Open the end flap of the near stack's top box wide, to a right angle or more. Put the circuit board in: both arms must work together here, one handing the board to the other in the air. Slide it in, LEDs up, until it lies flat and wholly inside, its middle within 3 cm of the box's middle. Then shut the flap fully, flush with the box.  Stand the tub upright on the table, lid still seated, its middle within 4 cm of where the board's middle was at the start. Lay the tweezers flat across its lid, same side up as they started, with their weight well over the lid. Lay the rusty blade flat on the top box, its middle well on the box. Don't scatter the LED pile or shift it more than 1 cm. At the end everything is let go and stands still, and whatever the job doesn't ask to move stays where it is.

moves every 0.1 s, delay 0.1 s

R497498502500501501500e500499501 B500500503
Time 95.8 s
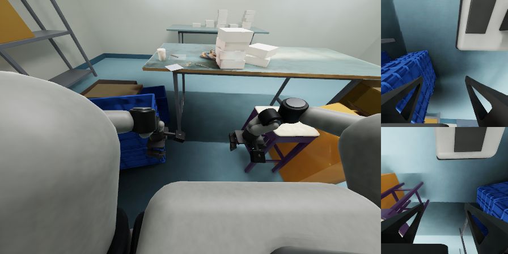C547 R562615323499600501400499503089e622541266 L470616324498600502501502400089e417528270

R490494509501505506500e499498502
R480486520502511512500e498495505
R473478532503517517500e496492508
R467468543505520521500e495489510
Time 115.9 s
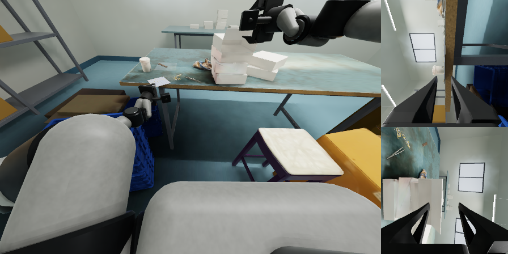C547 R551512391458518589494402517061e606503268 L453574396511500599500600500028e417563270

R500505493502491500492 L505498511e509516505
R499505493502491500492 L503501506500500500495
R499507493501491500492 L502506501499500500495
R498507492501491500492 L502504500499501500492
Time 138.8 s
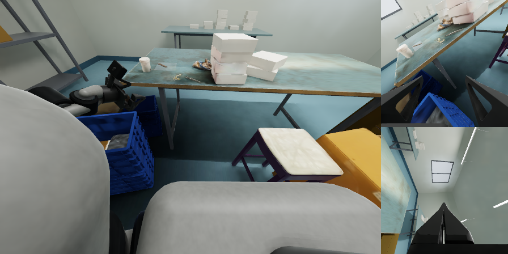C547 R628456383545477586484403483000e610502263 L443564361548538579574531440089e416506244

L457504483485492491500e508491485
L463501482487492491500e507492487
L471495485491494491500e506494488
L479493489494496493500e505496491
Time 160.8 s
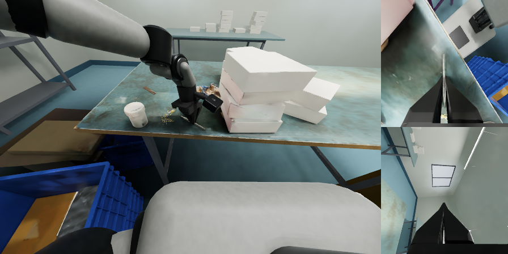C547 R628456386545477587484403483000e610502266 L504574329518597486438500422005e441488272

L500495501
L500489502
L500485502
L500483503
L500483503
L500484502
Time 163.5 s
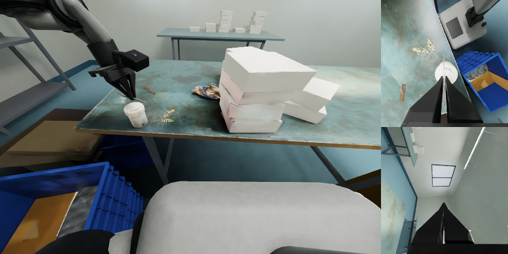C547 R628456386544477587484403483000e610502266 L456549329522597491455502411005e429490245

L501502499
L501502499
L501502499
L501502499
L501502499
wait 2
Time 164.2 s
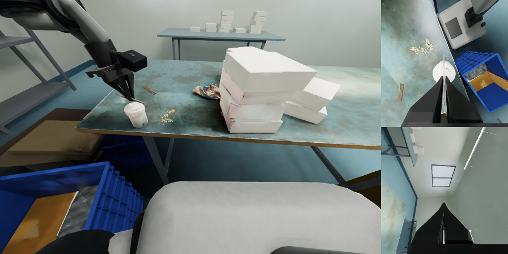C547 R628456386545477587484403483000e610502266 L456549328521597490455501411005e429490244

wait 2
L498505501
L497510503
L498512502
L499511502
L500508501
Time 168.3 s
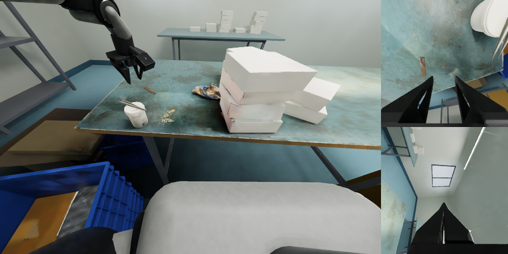C547 R628456386545477587484403483000e610502266 L446553369486598513439502421045e436493274

L504535551504508507500e512528545
L506536540502506505500e511527537
L505532528501504503500e509522527
L505523516501503501500e505514515
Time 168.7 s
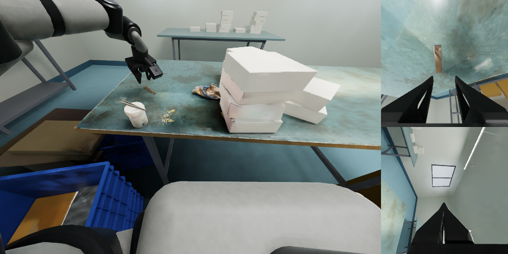C547 R628456386545477587484403483000e610502266 L447564387479596519432500427045e440502289

L502511506e502506506
L500503501
L499502501
L499502501
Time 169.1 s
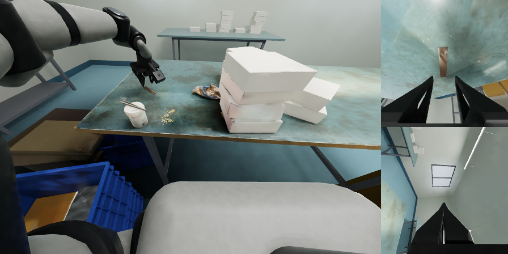C547 R628456386545477587484403483000e610502266 L448566388479596520431500427045e441504292

L499502500
hold
hold
hold
L500507501
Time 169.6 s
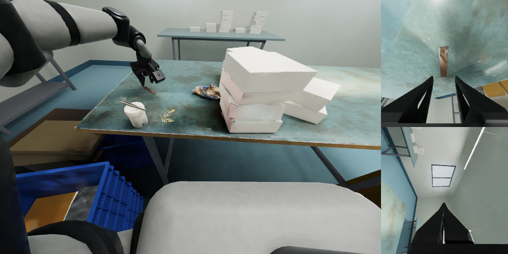C547 R628456386545477587484403483000e610502266 L448566388480596520431501427045e441504292

L501512501
L500515500
L502515500
L502511501
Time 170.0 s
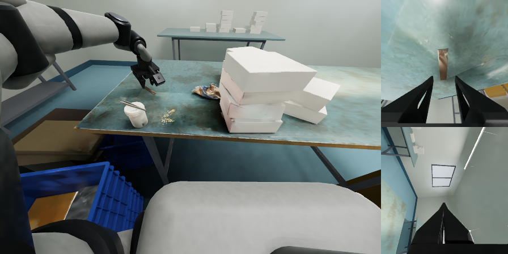C547 R628456386545477587484403483000e610502266 L447570389480596520431501428045e441505292

L502509500
L501508500
L500507500
L500506500
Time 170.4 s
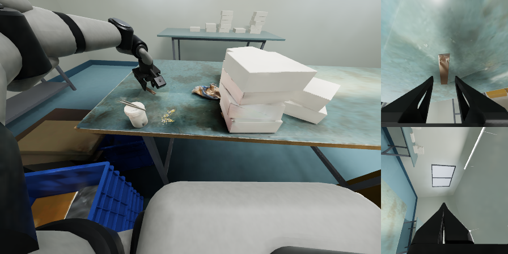C547 R628456386545477587484403483000e610502266 L448572389480596520431501428045e441506293

L500506500
L500507500
L500507500
L501507500
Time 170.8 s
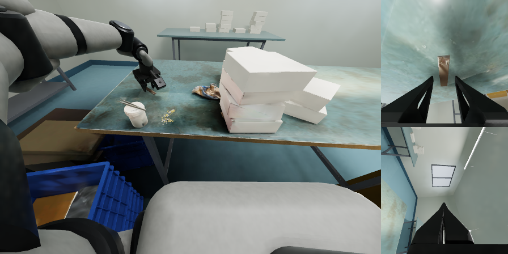C547 R628456386545477587484403483000e610502266 L448574389480596520431501428045e441507293

L501507500
L501507500499500500492
L500506500499500500492
L501506500499500500485
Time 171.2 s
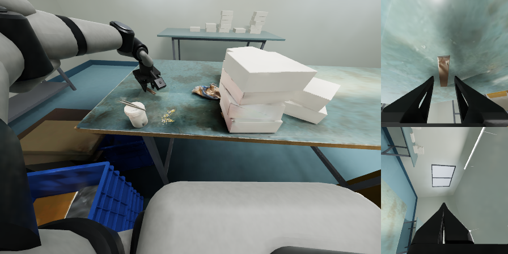C547 R628456386545477587484403483000e610502266 L447574389479596520431500428038e441507293

L502506499500500500485
L503505499500500500485
L502505499499500500485
L502506499499500499487
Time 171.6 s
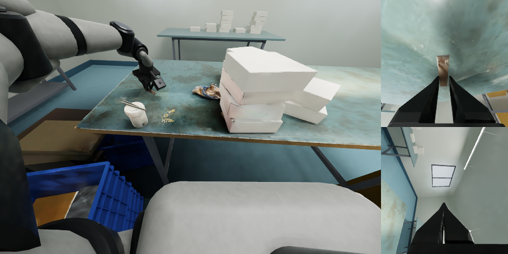C547 R628456386545477587484403483000e610502266 L447574389479595521431500428017e441507293

L503505499499500499489
L502505499499500500494
L501505499499500500494
L501499499499500500494
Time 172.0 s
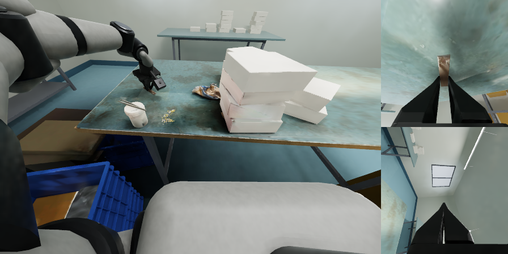C547 R628456386545477587484403483000e610502266 L447574389479595521431500428017e441507293

L501493500
L502489500
L501486500
L498482500
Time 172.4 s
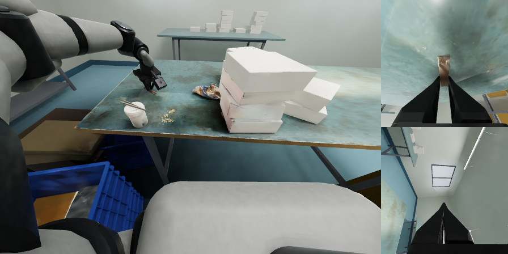C547 R628456386545477587484403483000e610502266 L448574389479596519430499428017e441507293

L498480501
L499478501
L498478501
L498478501
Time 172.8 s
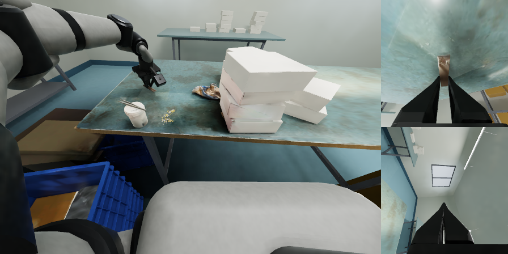C547 R628456386545477587484403483000e610502266 L449569388479596519430499428017e441505293

L498478501
L498478501
L500479501
L499479501
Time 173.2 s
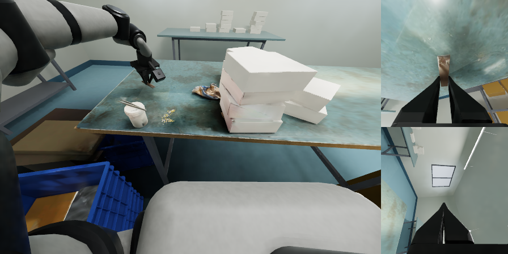C547 R628456386545477587484403483000e610502266 L448564389479596519431499428017e442504292

L500479501
L499478501
L500478501
L500483500
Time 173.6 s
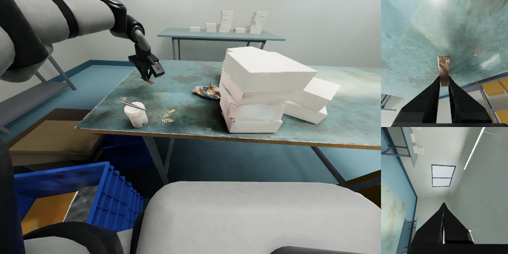C547 R628456386545477587484403483000e610502266 L448560389479596519431499428017e443503292

L500489500
L499492500
L499492500
L499492500
L499492500
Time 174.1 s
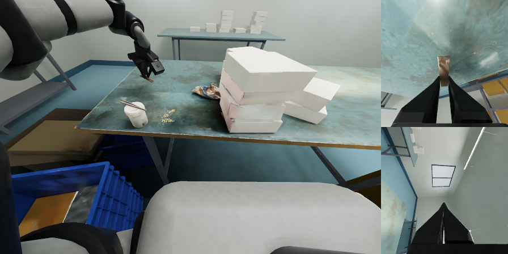C547 R628456386545477587484403483000e610502266 L448558389479596519431500428017e443502292

L499493500
L499495500
L499498500
hold
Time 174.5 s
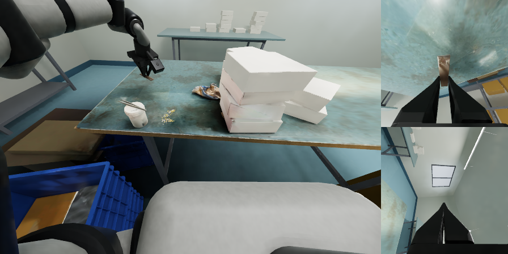C547 R628456386545477587484403483000e610502266 L448557389479596520431500428017e443501292

L526486500501506498490e506495500
L595452494502523494490e522482501
L677414471503545493490e545466500
L639435475503535496490e537474500
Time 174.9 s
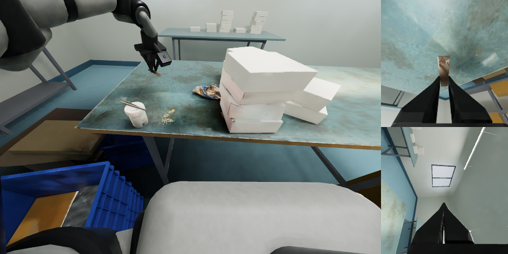C547 R628456386544477587484403483000e610502266 L480540385493597524414506450016e450496291

L644436443503541500490e545472494
L643445406501548506490e551470487
L611456426503537503490e539476488
L594469422504534505490e539480486
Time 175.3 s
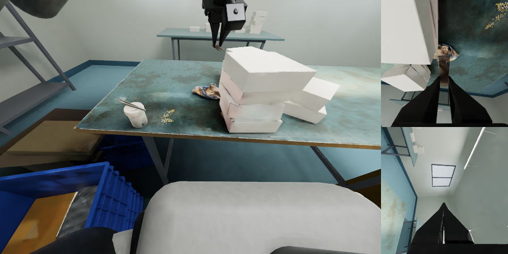C547 R628456386544477587484403483000e610502266 L539514354509595529401507510016e466486289

L549491446500521507490e525490491
L531493465501513504490e516494494
L513499487501505501490
L497503503
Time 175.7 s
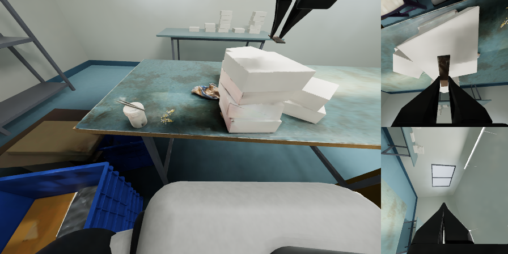C547 R628456386544477587484403483000e610502266 L552511339509596528404500529016e475481285

L496503505
L497503503
L498503503
L498502502
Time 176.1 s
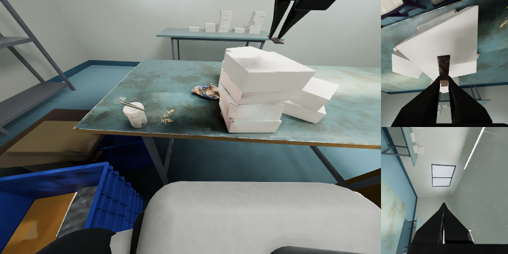C547 R628456386544477587484403483000e610502266 L551512340509596528404501528016e475481285

hold
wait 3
L499505501
L498511501
L497513501
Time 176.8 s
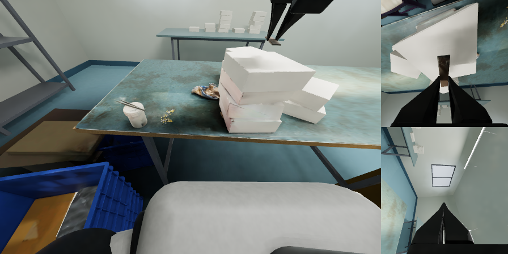C547 R628456386544477587484403483000e610502266 L550514341509596528404501528016e475481285

L498511500e505494490
L498510501e506492488
L500506499
L503504497
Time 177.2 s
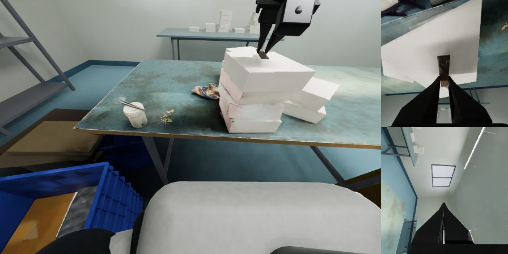C547 R628456386544477587484403483000e610502266 L549519342509596527404501527016e474480283

L499509498
L499507499
L500504500
L501503500e504497495
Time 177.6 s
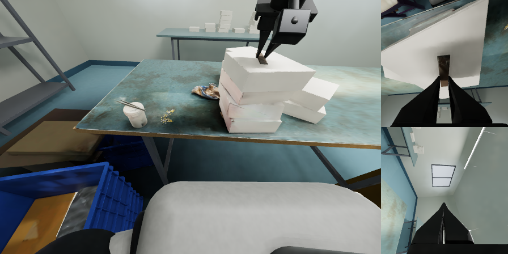C547 R628456386544477587484403483000e610502266 L549522342509596527404501528016e474480282

L501504500e505497495
L501501499501500501517
L501500499500501501517
L500501499500500501513
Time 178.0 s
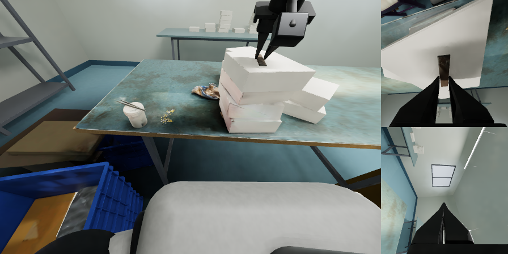C547 R628456386544477587484403483000e610502266 L548523342510596528404502527030e474479281

hold
L501500499
L501500499
L501501499
L502495498500501501519
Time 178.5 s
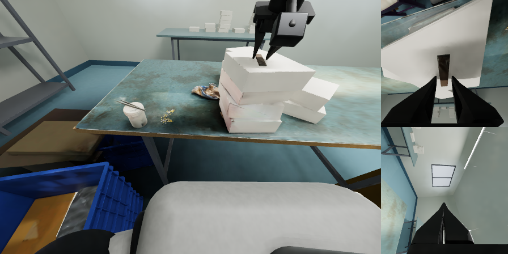C547 R628456386544477587484403483000e610502266 L548523342509596528404501527031e474479281

L503488498500500500519
L501485498500500500511
L500483497
L498484497
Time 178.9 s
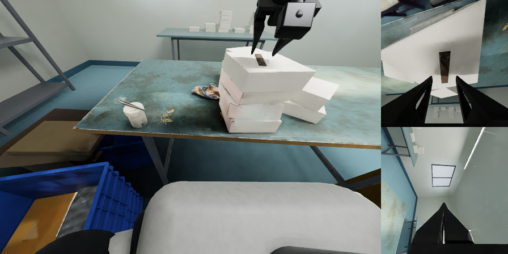C547 R628456386544477587484403483000e610502266 L548519341508596527404500527049e476479281

L497484497
L496484497e504494490
L496485496e505493488
L498489498
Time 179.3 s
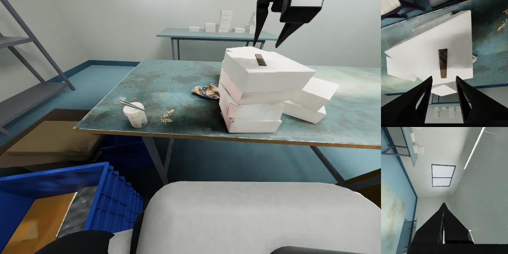C547 R628456386544477587484403483000e610502266 L546514340508596527404500527049e477478279

L501495498
hold
hold
hold
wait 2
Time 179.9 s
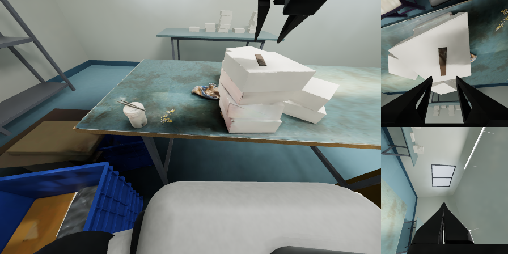C547 R628456386544477587484403483000e610502266 L547513340508596527404501527049e477477278

hold
hold
hold
hold
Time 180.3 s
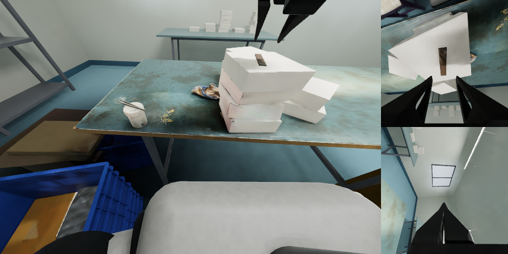C547 R628456386544477587484403483000e610502266 L547513340508596527404501527049e477477278

hold
hold
hold
hold
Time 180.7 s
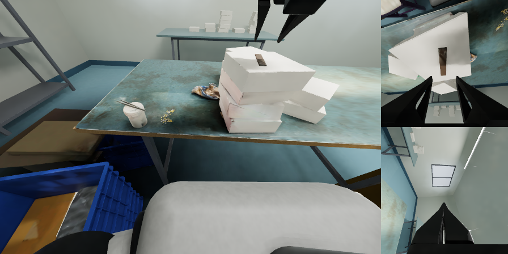C547 R628456386544477587484403483000e610502266 L547513340508596527404501527049e477477278

done
